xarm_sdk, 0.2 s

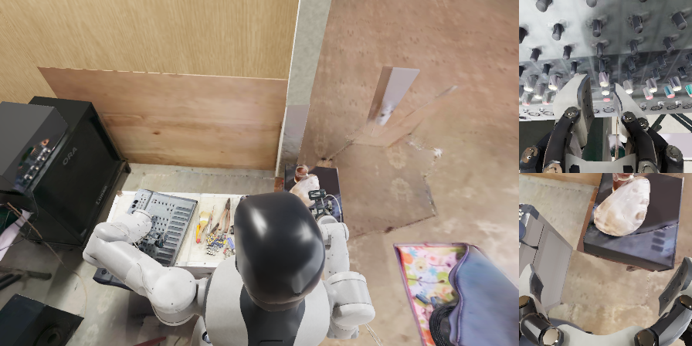R 458 -248 238, 81 10 -58, 13 -99 1, 126. L 363 568 58, 7 26 -96, -96 27 0, 20. Camera -177 42 1410, 57 -3 -82, -1 -100 3
right.set_servo_cartesian([457.9, -248.1, 238.3, 178.6, -54.5, 8.5])
right.set_gripper_position(850)
left.set_servo_cartesian([363.2, 568.3, 57.7, 179.9, 15.9, -105.7])
left.set_gripper_position(136)

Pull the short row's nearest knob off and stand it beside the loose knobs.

left.set_servo_cartesian([363.4, 568.2, 48.9, 179.9, 15.8, -105.7])
left.set_gripper_position(128)
